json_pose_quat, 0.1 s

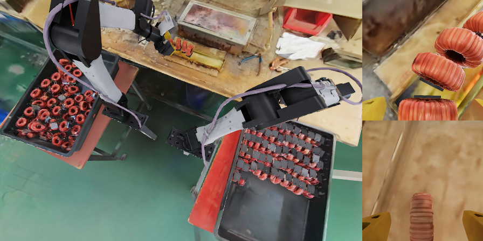R 358 -452 54, 54 18 -82, 32 -95 0, 67. L 403 109 68, 46 -52 -72, -74 -67 1, 78. Camera -77 -168 654, 23 12 -96, 41 -91 -1
{"right": {"position": [0.358, -0.452, 0.054], "rotation": [0.049, -0.941, -0.156, -0.295], "gripper": 0.067}, "left": {"position": [0.403, 0.109, 0.068], "rotation": [0.158, 0.847, -0.375, 0.341], "gripper": 0.078}}

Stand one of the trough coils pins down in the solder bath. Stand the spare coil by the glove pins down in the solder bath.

{"right": {"position": [0.355, -0.451, 0.051], "rotation": [0.052, -0.944, -0.153, -0.288], "gripper": 0.066}, "left": {"rotation": [0.158, 0.847, -0.374, 0.342], "gripper": 0.077}}
